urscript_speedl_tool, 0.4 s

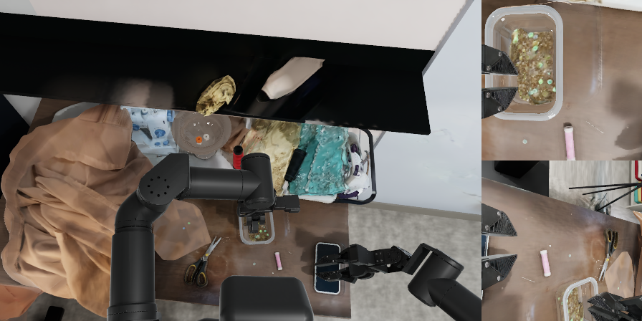R 267 1184 257, -71 71 2, 3 0 100, 24. L 66 1209 394, 0 100 -1, 8 -1 -100, 17. Camera 1281, 2 89 46, 100 -2 0

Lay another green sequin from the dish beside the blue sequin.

speedl(in_tool([0.000, 0.000, 0.000, 0.00, 0.00, 0.00]), a=5) # right
rq_move(197) # right
speedl(in_tool([0.020, 0.004, 0.030, 0.00, 0.00, 0.00]), a=5) # left
rq_move(214) # left
